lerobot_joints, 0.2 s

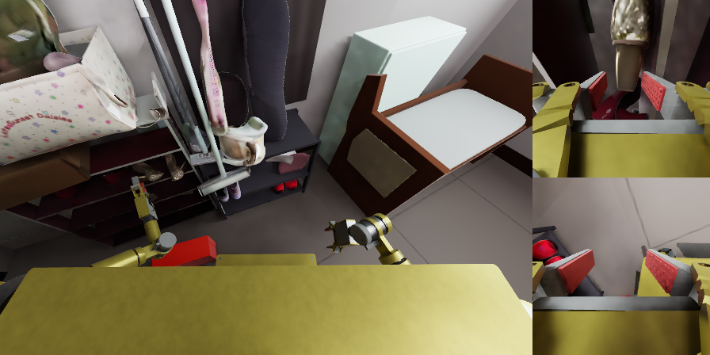R joints -111 93 -117 112 -6 -84 -65, 298 -298 -288, 13 16 -98, -99 3 -13, 71. L joints -83 -71 136 -67 -83 -81 141, 521 598 -123, 86 50 12, 6 14 -99, 50. Torso joints 10. Base. Camera 63 -2 596, 55 0 -83, -1 -100 0
{"right_j1.pos": -110.8, "right_j2.pos": 92.9, "right_j3.pos": -117.3, "right_j4.pos": 112.3, "right_j5.pos": -6.4, "right_j6.pos": -83.8, "right_j7.pos": -65.1, "right_grip.pos": 85, "left_j1.pos": -83.4, "left_j2.pos": -71.0, "left_j3.pos": 136.1, "left_j4.pos": -66.5, "left_j5.pos": -83.2, "left_j6.pos": -80.7, "left_j7.pos": 141.2, "left_grip.pos": 60, "t1.pos": 10.5, "forward.pos": 0.0, "left.pos": 0.0, "turn_left.pos": 0.0}

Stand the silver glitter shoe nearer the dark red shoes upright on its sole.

{"right_j1.pos": -110.8, "right_j2.pos": 92.9, "right_j3.pos": -117.3, "right_j4.pos": 112.3, "right_j5.pos": -6.4, "right_j6.pos": -83.8, "right_j7.pos": -65.1, "right_grip.pos": 86, "left_j1.pos": -83.4, "left_j2.pos": -71.0, "left_j3.pos": 136.2, "left_j4.pos": -66.7, "left_j5.pos": -83.3, "left_j6.pos": -80.7, "left_j7.pos": 141.6, "left_grip.pos": 62, "t1.pos": 10.5, "forward.pos": 0.0, "left.pos": 0.0, "turn_left.pos": 0.0}
